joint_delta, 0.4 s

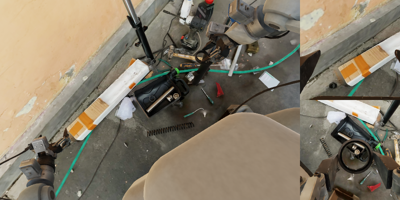R joints -45 -47 4 127 91 -28 -38, 326 -296 564, 28 31 -91, 72 -69 -2, 51. L joints 105 -44 -56 -126 -47 36 6, 413 329 380, 77 -22 -60, -26 -97 2, 101. Camera 111 51 1205, 25 -15 -96, -51 -86 0

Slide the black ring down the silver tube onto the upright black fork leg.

R484437494338462548314484
